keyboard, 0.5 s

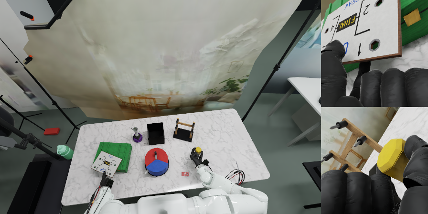R 271 1200 495, 50 32 80, 85 -2 -52, 42, tips -2 -109 204, -2 -166 202, -9 -122 125, 3 -126 100, 12 -120 79. L -454 1210 324, -27 0 96, 0 100 0, 38, tips -26 117 220, -21 162 201, -22 124 120, -8 125 110, 5 126 101. Camera 1296, -2 78 62, 100 3 0

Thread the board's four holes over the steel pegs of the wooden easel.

R> f16 s1 x13 L> a1 r1 w1 x38 thumb 17 22 -9 index 11 -18 -11
